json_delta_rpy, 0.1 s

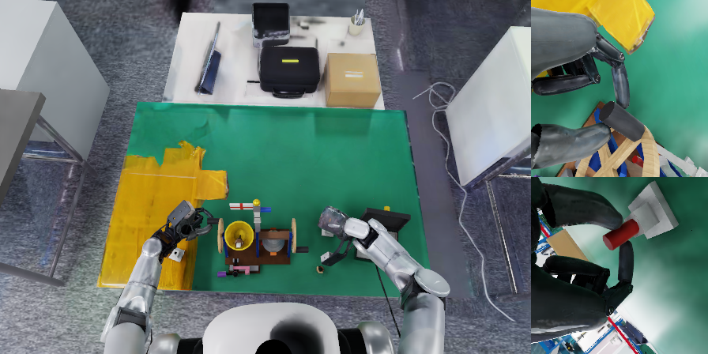R 452 -240 40, 34 -17 -93, 47 88 1, 14, tips 63 135 59, 40 126 139, 26 99 68, 2 107 71, -20 113 68. L 452 182 145, -4 -98 -20, -100 3 9, 19, tips 47 -127 83, 6 -127 145, -8 -97 68, -29 -99 69, -49 -98 67. Camera 79 14 1326, 41 -2 -91, -3 -100 1

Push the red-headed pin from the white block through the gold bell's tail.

{"right": {"position": {"x": -0.3, "y": 0.3, "z": 3.7}, "grip": 0.00}, "left": {"grip": 0.00}}
